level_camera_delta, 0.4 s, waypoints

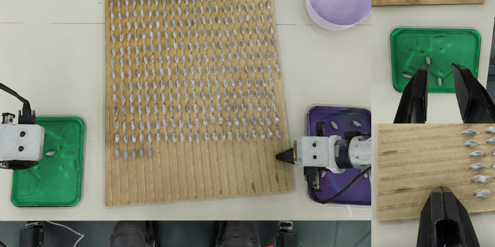R 193 704 94, -72 69 4, 3 -3 100, 0. L -241 613 87, 37 93 -1, 0 -1 -100, 23. Camera 721, 1 98 22, 100 -1 0

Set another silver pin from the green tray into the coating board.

R502509494496500498500 L471494499500500508501
